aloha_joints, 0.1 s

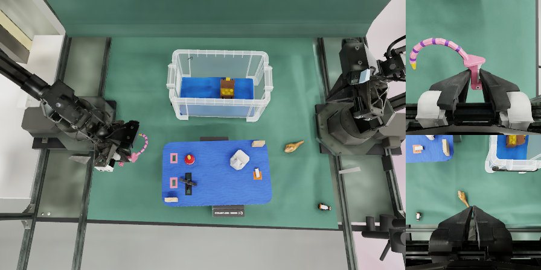R joints 16 -46 25 -6 86 14, -28 -272 311, 0 43 -91, 100 1 0, 0. L joints -33 -31 63 -5 34 -22, -138 274 99, -25 -34 -91, -97 15 22, 11. Camera -302 24 873, 30 2 -95, 2 -100 -1
[-0.569, -0.546, 1.092, -0.080, 0.594, -0.390, 0.14, 0.278, -0.794, 0.430, -0.105, 1.496, 0.238, 0.00]

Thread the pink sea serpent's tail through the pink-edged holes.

[-0.556, -0.621, 1.076, -0.196, 0.490, -0.327, 0.00, 0.278, -0.794, 0.430, -0.105, 1.496, 0.238, 0.00]
